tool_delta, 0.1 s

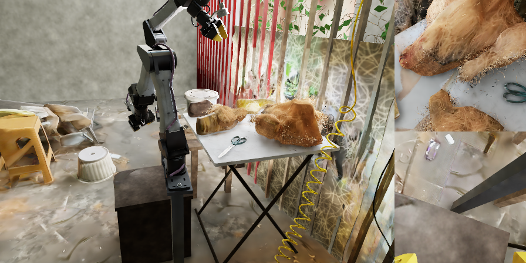R -255 504 1207, -14 76 64, 79 -30 53, 52. L 110 111 1276, 73 65 -23, -33 4 -94, 94. Camera 1191, 0 40 91, 100 -1 0

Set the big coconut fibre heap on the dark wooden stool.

R512582425485512468510 L500500500500500500501
